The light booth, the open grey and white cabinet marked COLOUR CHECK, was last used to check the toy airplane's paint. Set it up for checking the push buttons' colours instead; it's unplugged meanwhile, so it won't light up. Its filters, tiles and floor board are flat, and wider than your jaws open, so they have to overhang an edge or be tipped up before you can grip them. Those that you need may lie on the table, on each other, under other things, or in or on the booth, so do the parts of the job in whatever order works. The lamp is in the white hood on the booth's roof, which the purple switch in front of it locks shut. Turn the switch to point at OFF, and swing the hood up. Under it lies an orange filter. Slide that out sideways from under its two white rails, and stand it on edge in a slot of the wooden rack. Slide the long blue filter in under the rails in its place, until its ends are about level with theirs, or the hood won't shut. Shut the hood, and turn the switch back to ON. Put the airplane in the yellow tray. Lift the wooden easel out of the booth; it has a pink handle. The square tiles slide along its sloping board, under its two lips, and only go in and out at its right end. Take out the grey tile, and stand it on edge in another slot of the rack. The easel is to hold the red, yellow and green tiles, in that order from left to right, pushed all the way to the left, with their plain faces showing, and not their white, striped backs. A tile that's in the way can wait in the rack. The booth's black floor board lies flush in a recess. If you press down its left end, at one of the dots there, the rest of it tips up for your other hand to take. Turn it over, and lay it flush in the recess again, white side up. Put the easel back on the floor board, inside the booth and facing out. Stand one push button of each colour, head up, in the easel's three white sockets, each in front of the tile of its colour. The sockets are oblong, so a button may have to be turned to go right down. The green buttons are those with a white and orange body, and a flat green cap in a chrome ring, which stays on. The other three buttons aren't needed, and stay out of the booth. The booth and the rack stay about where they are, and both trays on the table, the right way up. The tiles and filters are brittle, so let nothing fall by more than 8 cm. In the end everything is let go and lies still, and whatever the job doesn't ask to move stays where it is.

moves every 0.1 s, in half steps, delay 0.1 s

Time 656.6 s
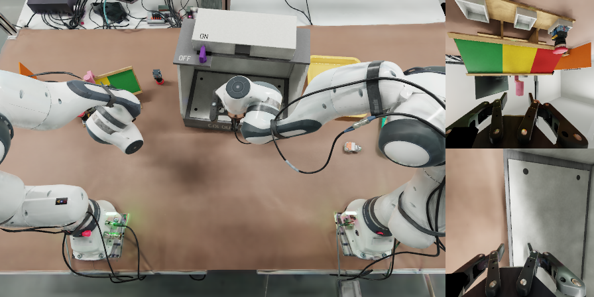C570 R510741371503598521511479597046e595612308 L368712393440517578420499440053e381595292

R502502496498500500460
R502500496498500500476
R502500498498500500492
hold
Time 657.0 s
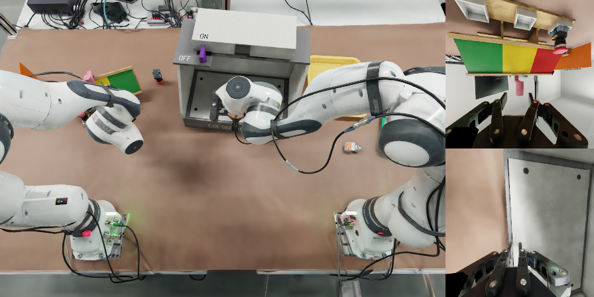C570 R510741371503598521511479597014e595612308 L368712393440517578420499440053e381595292

hold
hold
hold
hold
hold
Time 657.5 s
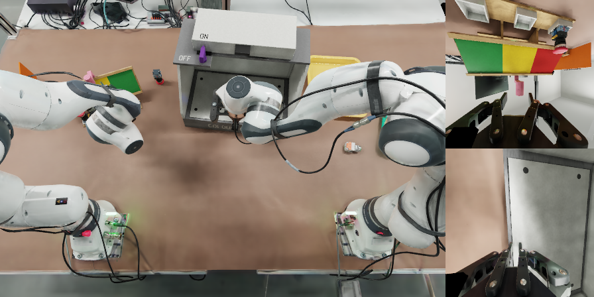C570 R510741371503598521512479597014e595612308 L368712393440517578420499440053e381595292

hold
hold
hold
hold
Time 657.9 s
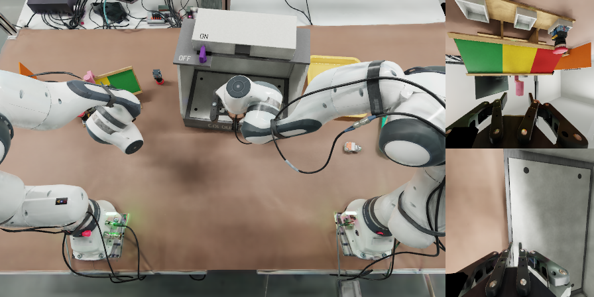C570 R510741370503598520511479597014e595611308 L368712393440517578420499440053e380595292

hold
L489500509
L476500518502502500500
L467502531
L462506539
L471510534
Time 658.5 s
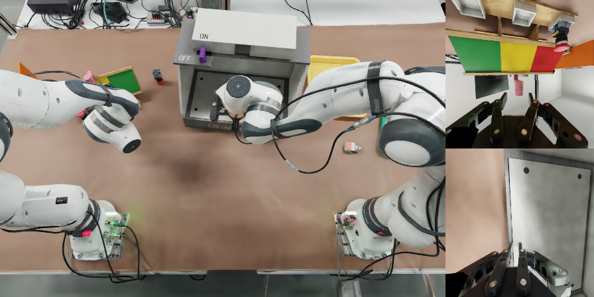C570 R510741370503598520511479597014e595611308 L364711396441516579420499440053e379596293

L477514532
L483514531
L485512529
L488510523
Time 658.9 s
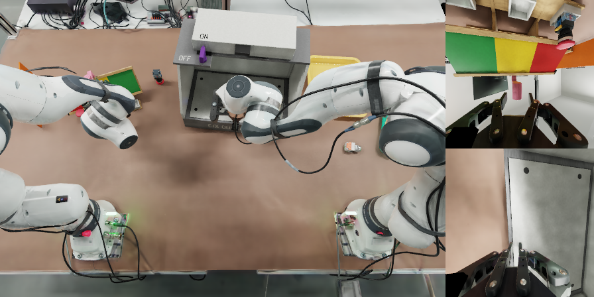C570 R510741370503598520511479597014e595611308 L361712399440516579420498440053e378596296

L488510523
L490510523
L488508523
L488510523
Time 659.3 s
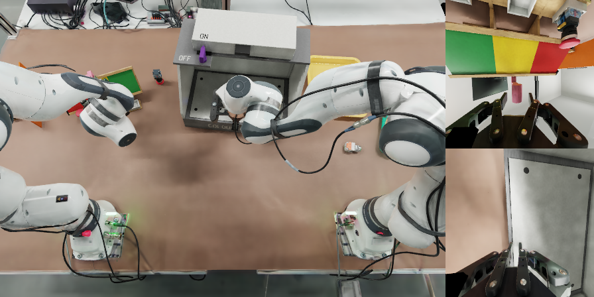C570 R510741370503598520511479597014e595611308 L360712401440516579420498440053e377597298

L488508521
L493508515
L495508512
L499506510
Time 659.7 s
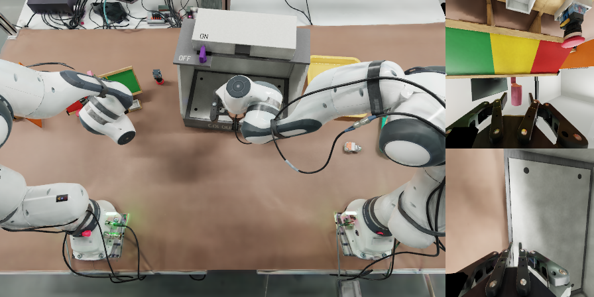C570 R510741370503598520511479597014e595611308 L358713403440516578420498439053e377597299

L499506510
L499504508
L497506506
L500506504
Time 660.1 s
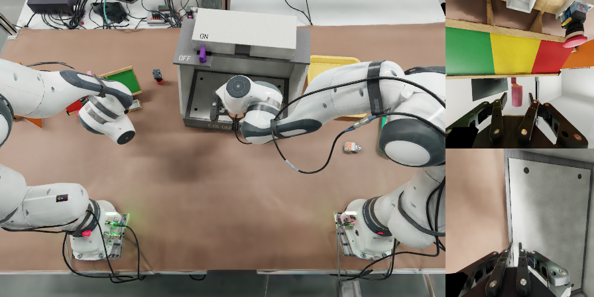C570 R510741370503598520511479597014e595611308 L358713403441516579420499440053e376597300

L500504502
hold
hold
hold
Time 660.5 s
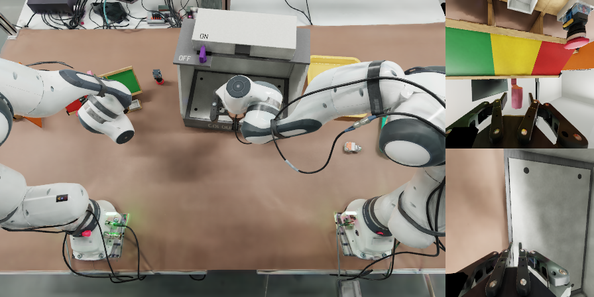C570 R510741370503598520511479597014e595611308 L358714404441517579420500440053e376597300

hold
L502498500500500500460
L502498500500500500460
L502498500500500500460
